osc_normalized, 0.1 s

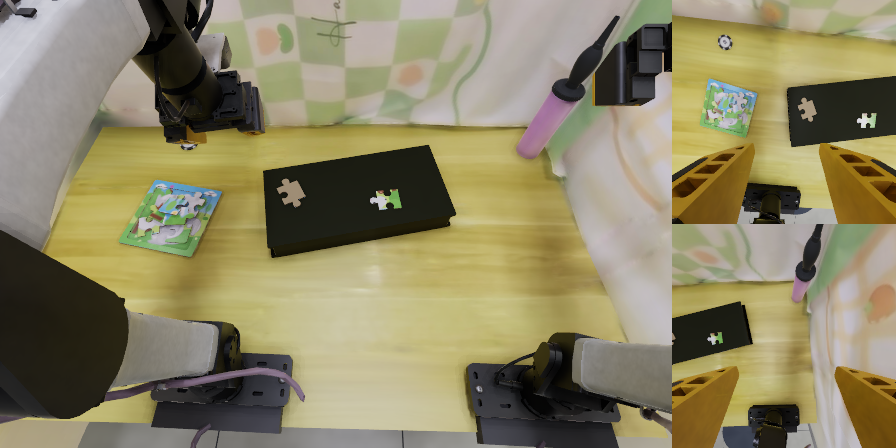R 268 -275 320, 46 -2 -89, -1 -100 1, 94. L 291 228 230, 32 -2 -95, 14 -99 6, 63. Camera -57 53 576, 51 3 -86, 4 -100 -1

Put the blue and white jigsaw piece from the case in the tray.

[0.000, 0.000, 0.000, 0.000, 0.000, 0.000, -1.00, 0.006, -0.029, -0.069, -0.011, 0.036, 0.034, -0.32]
